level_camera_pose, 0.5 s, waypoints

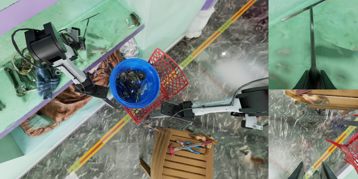R 641 722 36, -2 98 -21, -99 1 12, 22. L -337 691 539, 19 45 87, 98 -2 -20, 16. Camera 1136, 2 97 26, 100 -2 0
R660681259498598479401501512022 L416673385519545587598498480016

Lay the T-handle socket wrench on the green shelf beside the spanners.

R648695225490599494420496560023 L405678388487554583599499516000
